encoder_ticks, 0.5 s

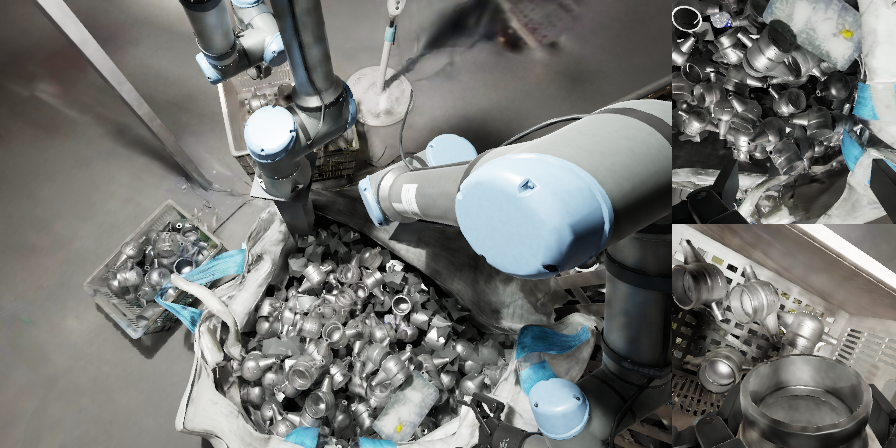R joints -228 -107 -146 -3 94 -99, -373 -385 669, -13 -22 -97, -61 -75 25, 80. L joints -54 -115 -107 -64 69 -53, 542 309 728, 1 -43 -90, 100 1 0, 88. Camera 368 6 1542, -28 -5 -96, -16 99 0
-545,834,385,2012,3123,919,80,1428,738,836,1321,2837,1449,88

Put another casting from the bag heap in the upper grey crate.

-622,460,477,2288,3157,809,39,1428,738,836,1321,2837,1449,87
